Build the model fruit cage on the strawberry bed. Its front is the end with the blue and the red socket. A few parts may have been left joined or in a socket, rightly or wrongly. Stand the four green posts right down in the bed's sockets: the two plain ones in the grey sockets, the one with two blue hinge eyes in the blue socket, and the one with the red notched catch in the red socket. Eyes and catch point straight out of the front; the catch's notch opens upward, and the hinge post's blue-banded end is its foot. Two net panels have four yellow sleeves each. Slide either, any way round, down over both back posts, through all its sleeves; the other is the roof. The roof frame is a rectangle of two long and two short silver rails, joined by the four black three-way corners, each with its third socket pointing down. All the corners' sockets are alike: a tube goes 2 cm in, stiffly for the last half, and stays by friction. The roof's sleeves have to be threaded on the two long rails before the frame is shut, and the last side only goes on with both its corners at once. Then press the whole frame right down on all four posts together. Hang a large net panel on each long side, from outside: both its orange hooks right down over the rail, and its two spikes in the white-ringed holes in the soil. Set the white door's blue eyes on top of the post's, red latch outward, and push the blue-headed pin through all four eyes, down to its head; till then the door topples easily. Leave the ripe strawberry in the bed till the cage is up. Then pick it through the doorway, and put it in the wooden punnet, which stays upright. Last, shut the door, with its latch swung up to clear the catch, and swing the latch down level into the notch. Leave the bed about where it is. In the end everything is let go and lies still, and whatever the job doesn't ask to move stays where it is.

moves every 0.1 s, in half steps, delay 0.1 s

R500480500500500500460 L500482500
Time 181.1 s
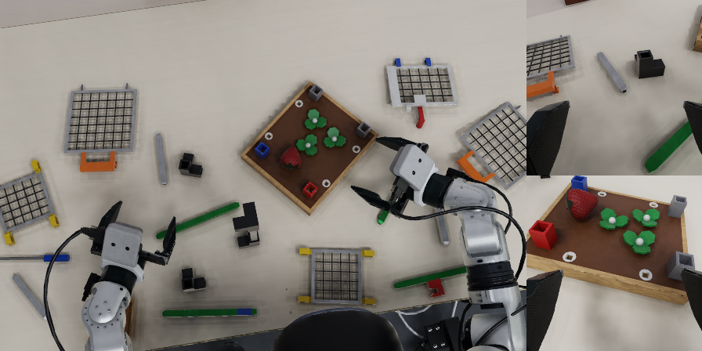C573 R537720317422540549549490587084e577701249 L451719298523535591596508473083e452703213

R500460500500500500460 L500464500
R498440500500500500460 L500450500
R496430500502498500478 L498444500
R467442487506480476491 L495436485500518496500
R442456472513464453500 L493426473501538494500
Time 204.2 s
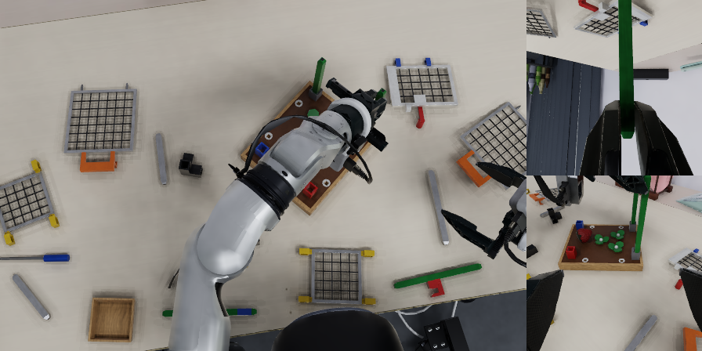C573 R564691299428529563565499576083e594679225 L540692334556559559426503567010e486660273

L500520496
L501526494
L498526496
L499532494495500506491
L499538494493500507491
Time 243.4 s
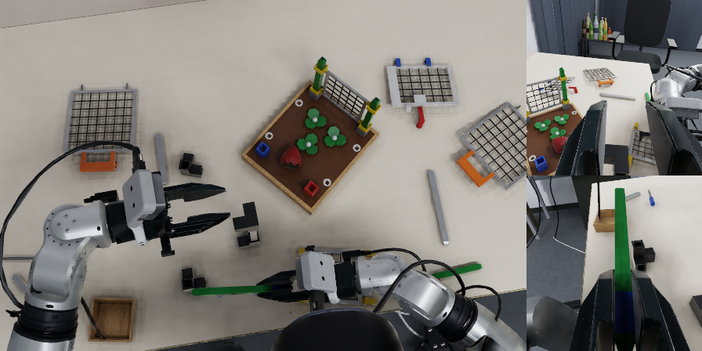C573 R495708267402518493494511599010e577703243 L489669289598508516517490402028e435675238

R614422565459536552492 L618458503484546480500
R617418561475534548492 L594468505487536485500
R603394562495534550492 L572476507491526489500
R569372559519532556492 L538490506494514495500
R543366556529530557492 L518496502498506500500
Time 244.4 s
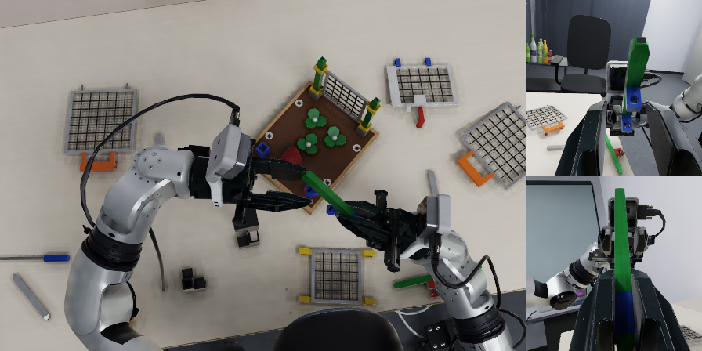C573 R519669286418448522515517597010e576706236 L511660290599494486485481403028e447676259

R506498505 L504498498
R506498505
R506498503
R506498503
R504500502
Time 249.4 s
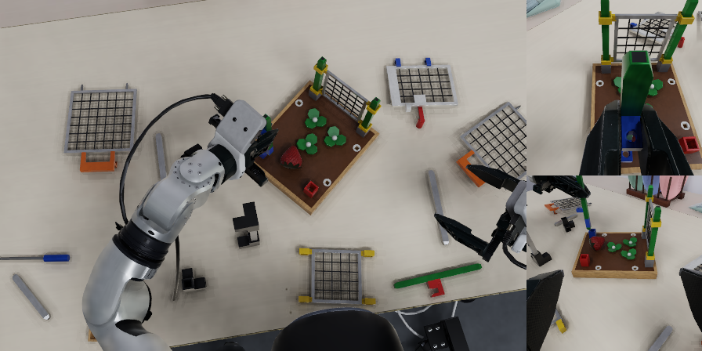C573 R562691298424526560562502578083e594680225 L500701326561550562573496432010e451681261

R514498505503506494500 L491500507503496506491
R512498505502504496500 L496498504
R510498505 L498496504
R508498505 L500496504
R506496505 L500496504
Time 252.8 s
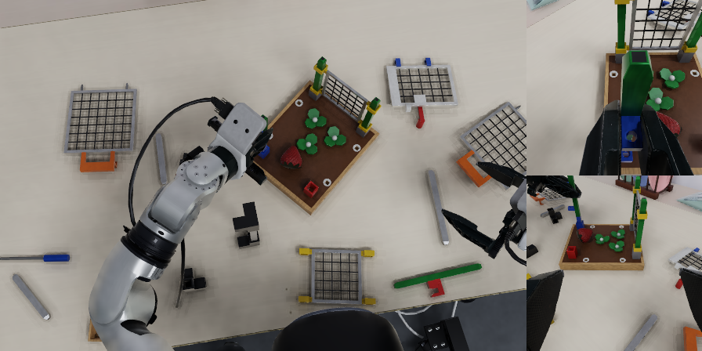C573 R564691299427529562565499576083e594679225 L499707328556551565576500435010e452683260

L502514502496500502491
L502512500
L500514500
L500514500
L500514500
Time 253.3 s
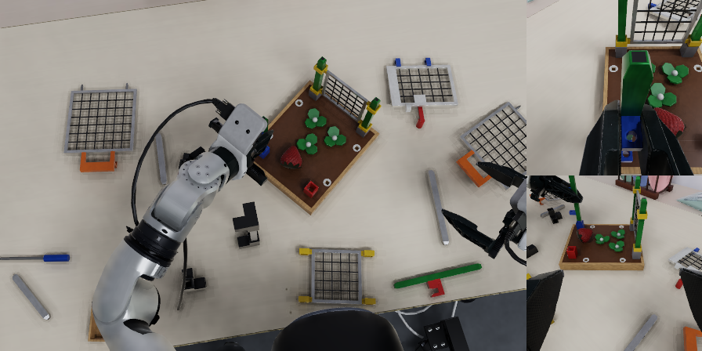C573 R564691299427529562565499576083e594679225 L499709328556552564576500435010e453684261

L500516500
L502518498
L502518498
L502518498
L502522498
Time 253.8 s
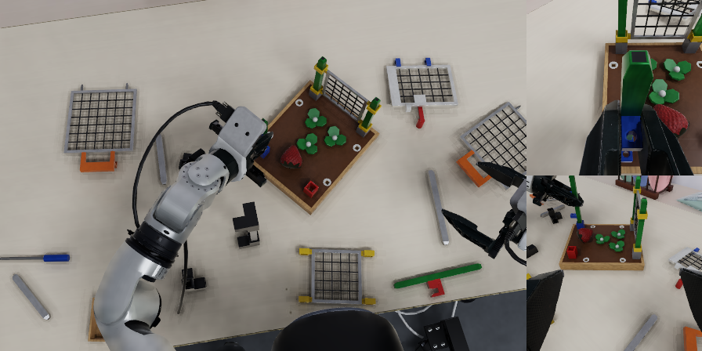C573 R564691299427529562565499576083e594679225 L499712328556552564575500434010e453685260

L502520498
L502522496
L502526496
L500500500500500500491
L500500500500500500491
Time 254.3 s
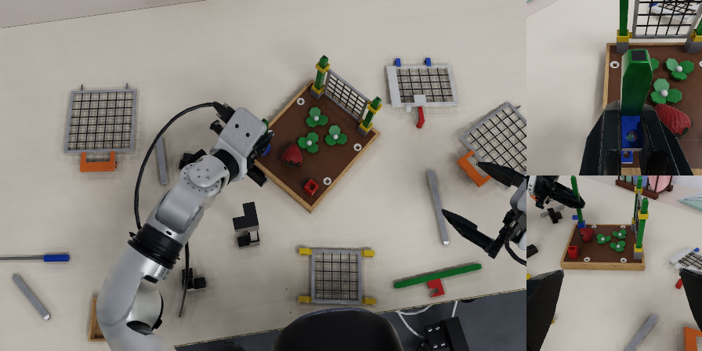C573 R564691299427529562565499576083e594679225 L499713329557550566575500434010e453686260

hold
hold
R449512491503482510460 L498502498498500500518
R397524484506462521460 L498502498498500500518
R360534477507448529460 L498500498500500500513
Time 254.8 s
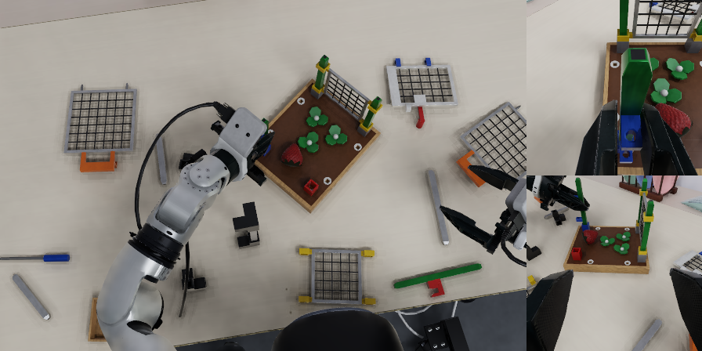C573 R560691299423525559561500579059e594681227 L499713329557550565575500434019e453686260

R354544470503446528479 L498496498
R353548466503444528492 L489486487
R353548466504444526500 L478476476
R354550468504444526500 L475458467
R357550466504444524500 L481442464500504498500
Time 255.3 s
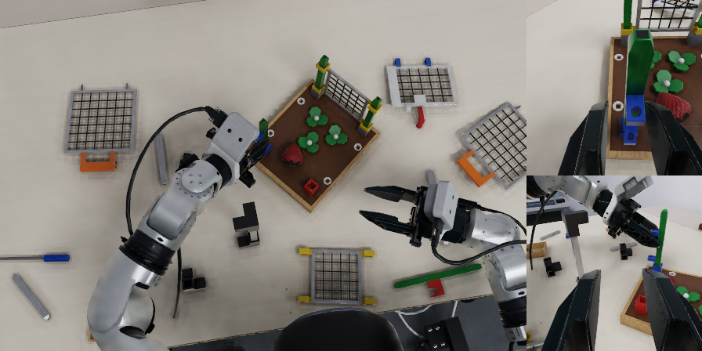C573 R528698295403501525525504597030e584696239 L495711327555551566576502435026e450685258

R361550467504446524500 L485404466500510500500
R365548467506448523500 L485378466500516502500
R390540471504456516500 L474388453500508500500
R416534474505464511500 L458420436496496496500
R456522482504478504500 L448484415497474490500
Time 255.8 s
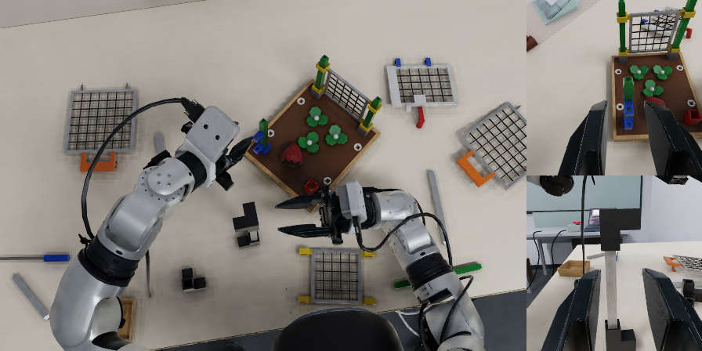C573 R500706291402481489489501599030e563706254 L488690319557551564573505432026e442676253

R477510486502488502500 L443532404501456486500
R491500489502494500500 L435564421505442486500
R487494487504494502500 L424558457515430489500
R487494487504494502500 L413568502513426495500e525580432
R487492487504494502500 L405582527510424501500e541582466
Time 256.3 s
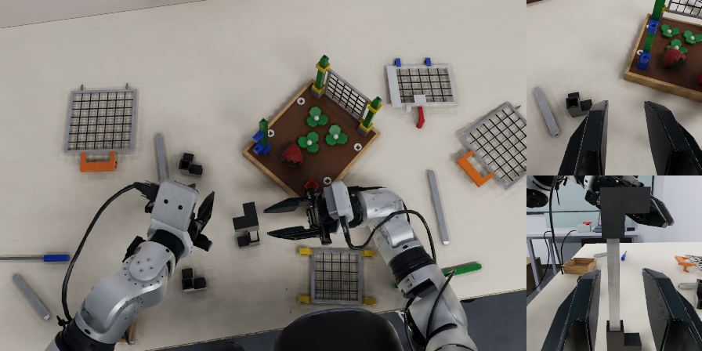C573 R497709290403480484484501599029e558706257 L472706302527550583596496472026e437687232

R491494491502494502500 L405594551501430506500
R494494495e505492509 L408612558493438507500
R498498498e507492509 L432594556491456507500
L449576545493468507500
L474546524495484508500
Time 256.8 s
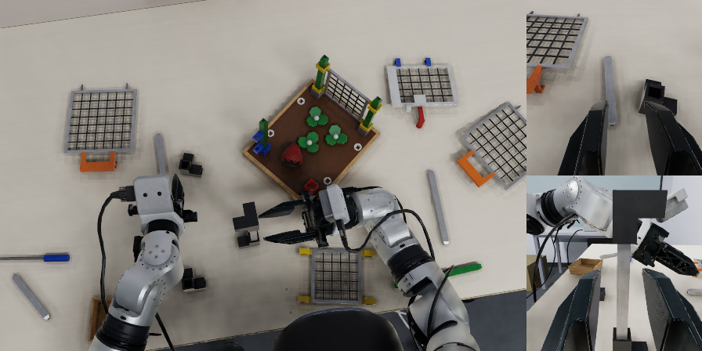C573 R496708288404480481480499598029e558706257 L457722314491549587599497511026e446699233

R502500504 L489526507495494506500
L498510498
L502504498
L504504498
L504504498
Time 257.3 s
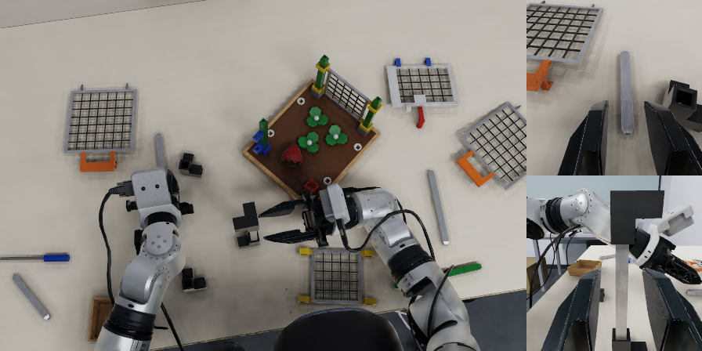C573 R496708289404479481481500598029e558706257 L454726316486551585599500517026e448700235

L502504498
hold
hold
hold
R486496497
R470492495
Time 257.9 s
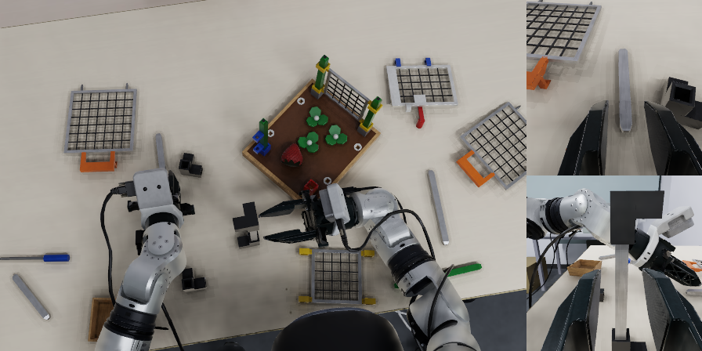C573 R496708289404480482481500598029e558706258 L454727315486551585599500516026e448700235

R465490491
R467494489
R475496490
R479498492
R485498493
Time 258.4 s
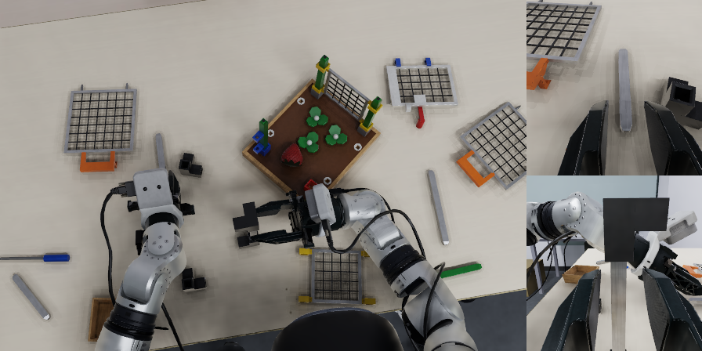C573 R490706288404479483482501598029e557706258 L454727315486551585599501516026e448700235

R490500495
R494500495
R494500495
R496500496
R496500496
R496500496
hold
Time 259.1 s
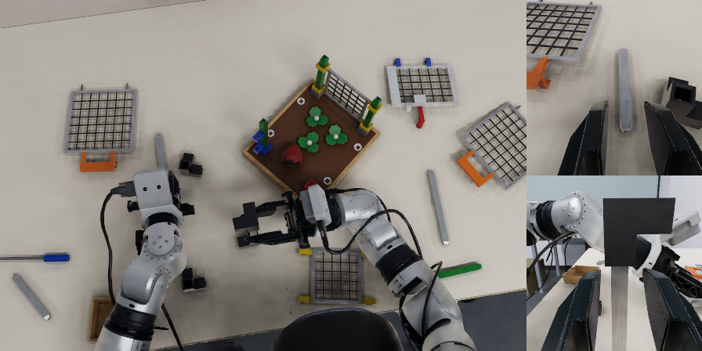C573 R489706288404480482481500598029e556706258 L454727315486551585599501516026e448700235

hold
hold
hold
hold
R500500500500500500471 L499512510502500498495
R500500500500500500471 L498524518502500498495
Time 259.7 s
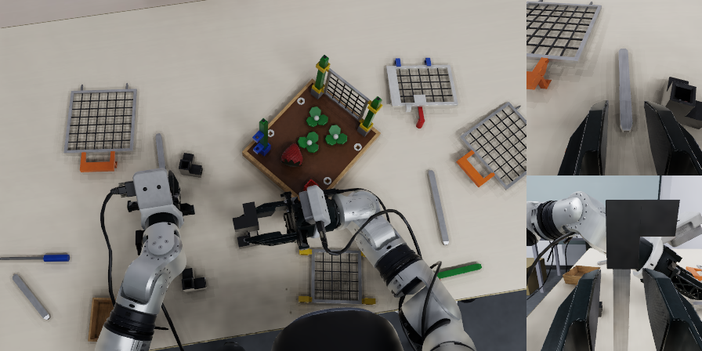C573 R489706288404480481481500598015e556706258 L454727316486551585599500516025e448700236

R500500500500500500486 L496526522
R500500500500500500492 L500522522
R500500500500500500492 L500516516
R500500500500500500492 L501514512
L503506508
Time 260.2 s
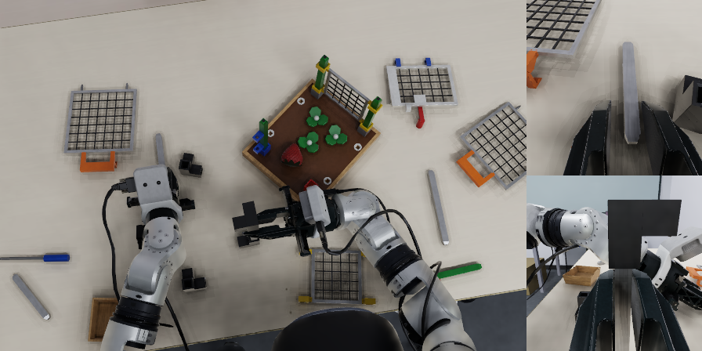C573 R489706288404480481481500598010e556706258 L453732319485551585599500517022e450701238

L505500507
L506498505
L506498505
L506496505
L506496505
L506498503
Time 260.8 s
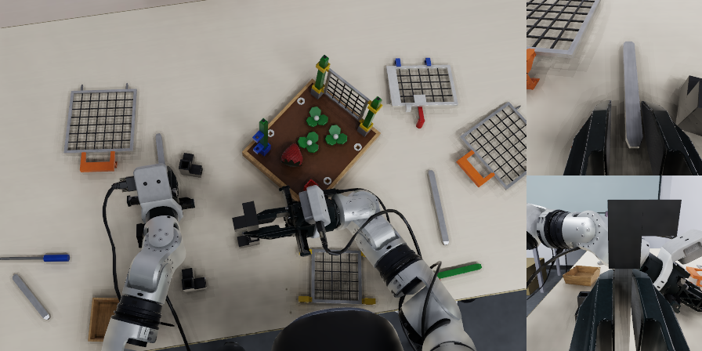C573 R489706288404480481481500598010e556706258 L453733320485550585599500517022e450701238

L504498502
hold
hold
hold
hold
L500500500500500500478
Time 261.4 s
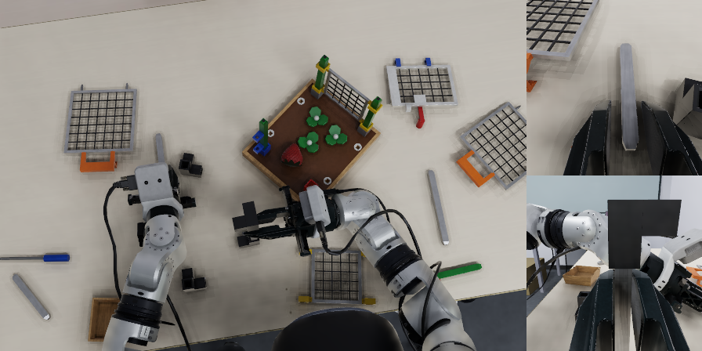C573 R489706288404480481481500598010e556706258 L453733320486550585599500516022e450701238

L500500500500500500478
L500500500500500500491
L500500500500500500491
L500500500500500500491
R502480500 L500480498
R502458500 L500460498502502500491
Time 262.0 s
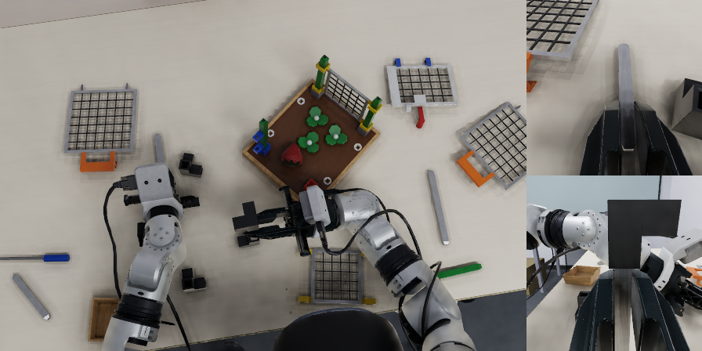C573 R489706288404480481481500598010e557705258 L453733320486550585599500516010e450701238

R524444502527500491492 L515428491509516515491
R544440506552500483492 L527410487515528530491
R561450510575498473492 L551402475522546546491
R565460510583498470492 L566408466523556556491
R571474513589498468492 L570412464526560565491
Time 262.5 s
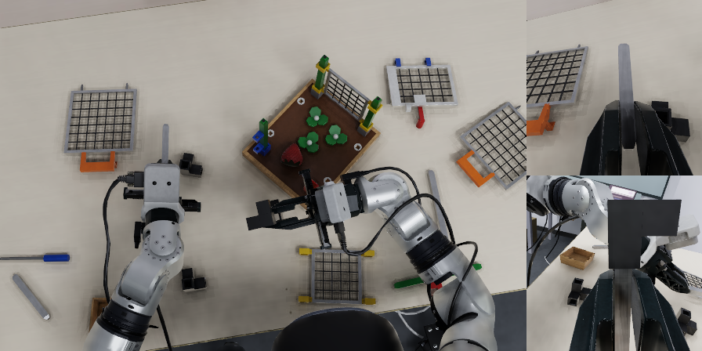C573 R498696289403505477477467591010e568698261 L460714316497538592597525493010e443694236

R573480515591498469492 L572416465528562565491
R575488517592498467492 L570426464528562565491
R577492519592498467492 L570426464530564563491
R576500521594498467492 L572432465530564563491
R576506521594498467492 L570434462530564563491
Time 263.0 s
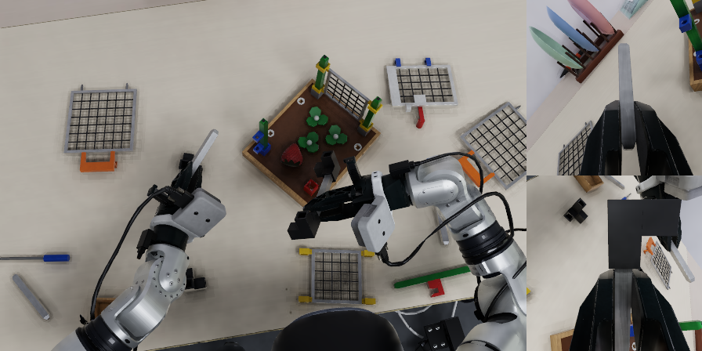C573 R513695291409540489461427557010e578690260 L473698310524526593566566464009e435681233

R572516521585498468492 L570440462530562565491
R566522522579498471492 L568446462530562565491
R542512518550500483492 L566454464530562565491
R523500512525502492492 L562460464528562565491
R511492509508504499492 L558466463528560565491
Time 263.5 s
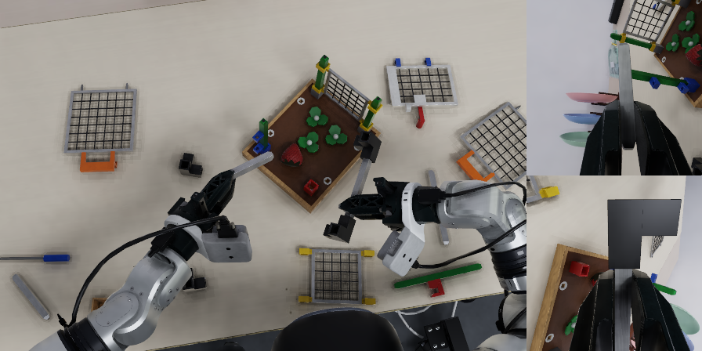C573 R525700294419557512444418513010e584688255 L488685302556526579506593465009e432667233

R509494507 L551470467528558567491
R509494507 L549476471528556567491
R509494507 L549480471528556567491
R506496505 L547492470526556567491
R504498502 L545498472526556567491
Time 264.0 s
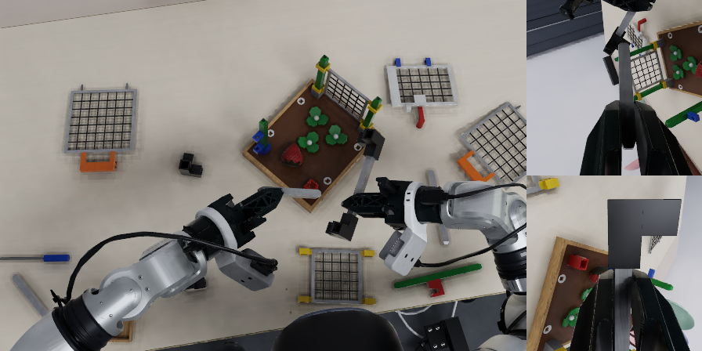C573 R526699295419558514444418511010e584687255 L503676293573543553450587499009e434663240

R504498502 L540510476522552564491
L538518480522548562491
L517520492512528539491
L500514504502508516491
L491506511
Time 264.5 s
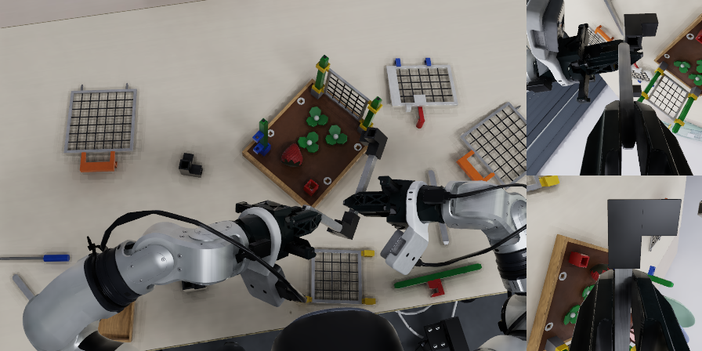C573 R526699295419557515444418512010e584687254 L513677286567565535426556537009e441661255

L495498510
L495498510
L495496508
L497496506
L498496504
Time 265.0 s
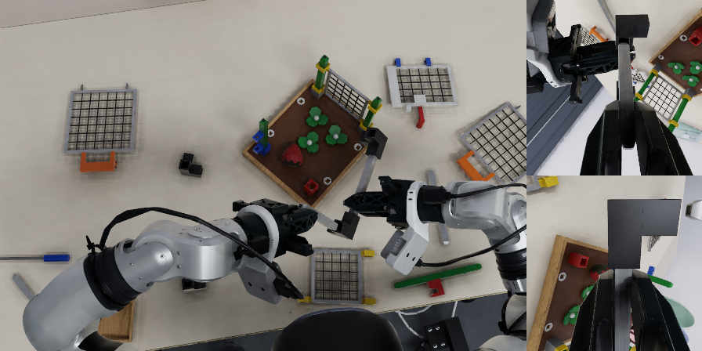C573 R526699295419557515444418512010e584687254 L513678287567566535425557535009e441661255

L500498504
hold
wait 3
L502502498
L504506498500502500491
L508510499
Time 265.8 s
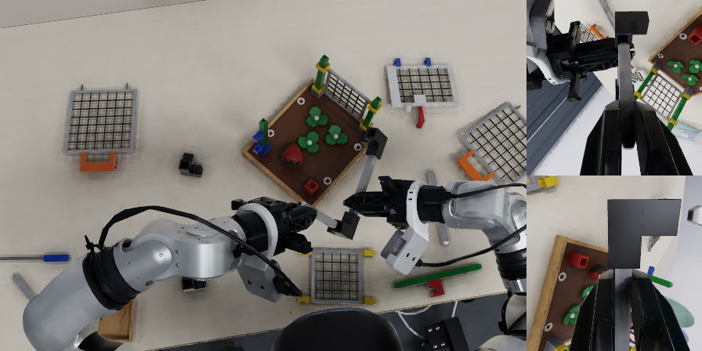C573 R526699295419557515444418512010e584687254 L513678288567565536426557535010e441662255

L510514499
L510518499
L510520497
L510520497
L510520497
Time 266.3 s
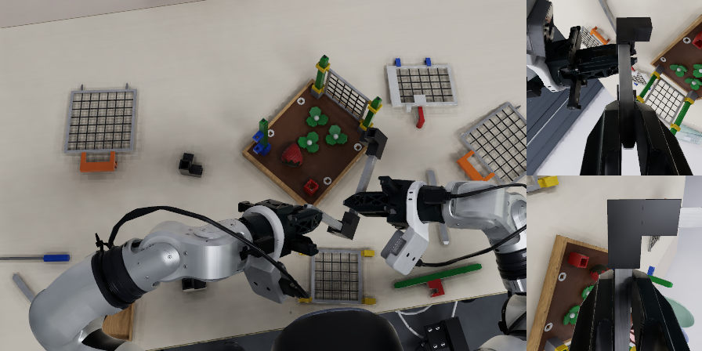C573 R526699295419557515444418512010e584687254 L515681288567565536426557535010e442663256

L510518497
L510518497
L508514499
R496498500 L508516497
R496498500 L508516497
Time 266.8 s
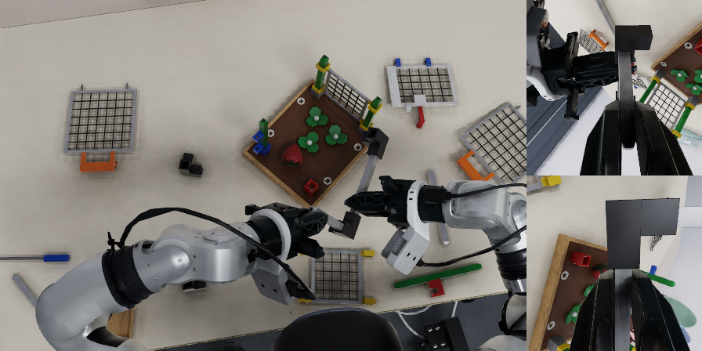C573 R526699295420558515444418512010e585687254 L517683287567565536426557535010e443665257

L508512497
L504508498
R496496500 L502508496
R494496497 L502506496
R494496497 L502506496
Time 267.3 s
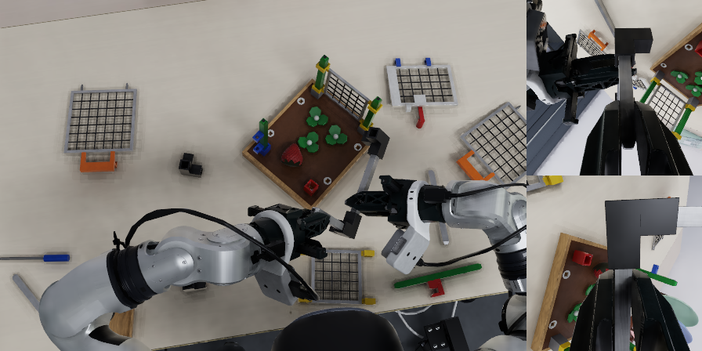C573 R527700295420559515443419513010e585687254 L517684288567565536426557535010e444666258

R494496499 L502506496
R496496498 L502506496
R496496498 L502506496
R496496498 L502506496
R496496500 L502506496500502500526
R496496500 L502504496500502500526
L500504496500502502519
R506508501 L498500496
R504506500 L485488491
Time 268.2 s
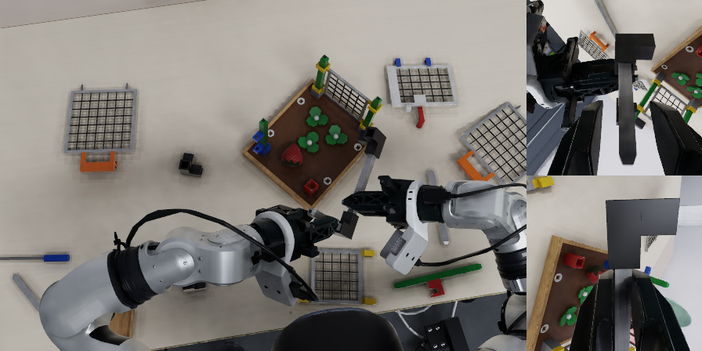C573 R526698295418556515445417511010e584687255 L518685287567565536426557535034e443666257

R504504500 L473474485
R539484516522484478492 L462452480487498489500
R576464529542468458492 L460440478474498477500
R581464532557458447492 L472432495453494449500
R566482522558456443492 L489430509439494428500
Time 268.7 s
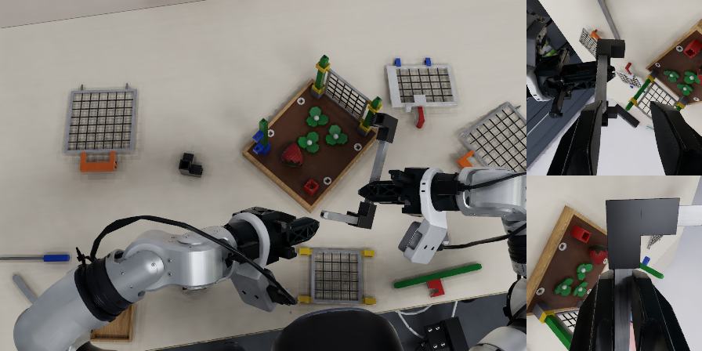C573 R533693299427566517432427489010e584681259 L510678285570564532429565528034e439663251

R541498514560456441492 L503440530434490415500
R531502515562460440492 L508450543434486413500
R511512511566462438492 L510468547434484413500
R495512510570460438492e504478498 L505480549432482415500
R469520505572460439492e500490502 L496484542432482415500
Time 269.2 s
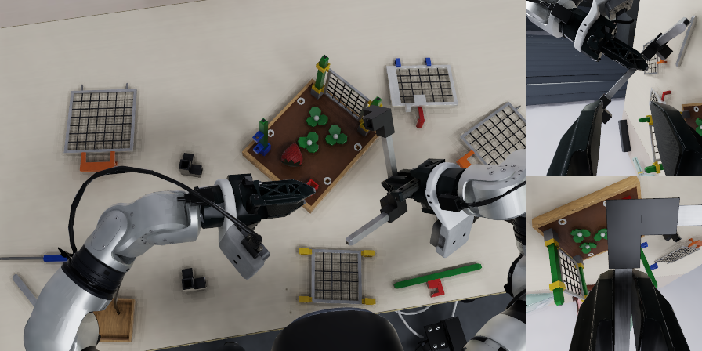C573 R538691301450581532423477440010e581673264 L511670292596523517481596480034e439671250

R459528506574464437492 L491482535432482415500
R438534494557470453492 L480476520436486412500
R438534492545480466492 L471472509438490410500e511566467
R464522499526494482492 L467500507438492412500
R488510503513500491492e495488506 L467522511438492412500
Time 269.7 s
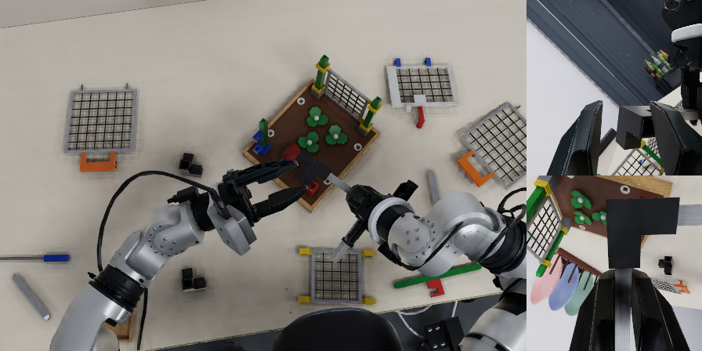C573 R525698298467576557444533424010e578672267 L507672298589468534546557432035e443688245

R503502508506504497492e506482499 L485558513434492417500
R503500508 L503586508427492423500
R499500508 L518576498427498425500
R497496506 L527556489429504423500
R503496508 L526510478438510416500
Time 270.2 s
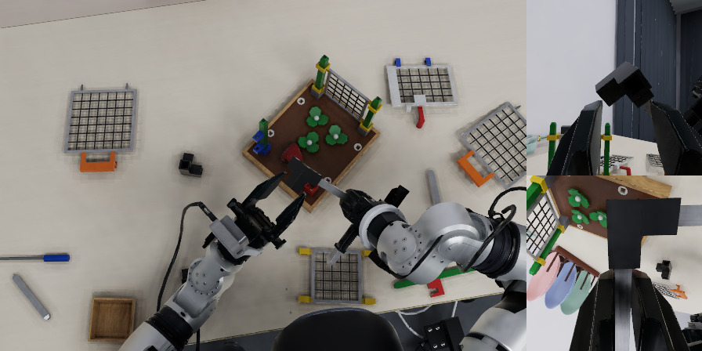C573 R526698298469575558444535425010e578671268 L508686299560448561565488425035e453704236

R501496506 L521480474442512410500
R502498504 L512478479464510440500e537522465
L509486485483508470500e520510478
L507492493497506494500
L505492492
